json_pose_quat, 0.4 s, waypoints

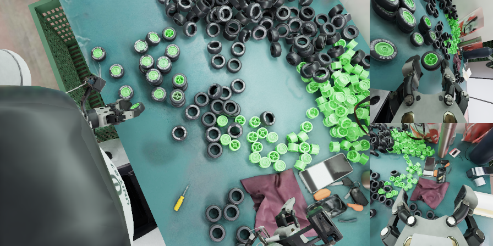R 463 -247 235, 81 11 -58, 15 -99 1, 120. L 180 227 90, 92 -9 -39, 26 -61 75, 47. Camera 227 -46 1029, 8 18 -98, 91 -43 0
{"right": {"position": [0.463, -0.247, 0.235], "rotation": [0.027, -0.885, -0.068, -0.460], "gripper": 0.120}, "left": {"position": [0.180, 0.227, 0.090], "rotation": [0.277, 0.758, 0.346, 0.479], "gripper": 0.047}}

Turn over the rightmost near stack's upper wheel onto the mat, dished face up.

{"left": {"position": [0.180, 0.229, 0.090], "rotation": [0.444, 0.554, 0.622, 0.332], "gripper": 0.003}}
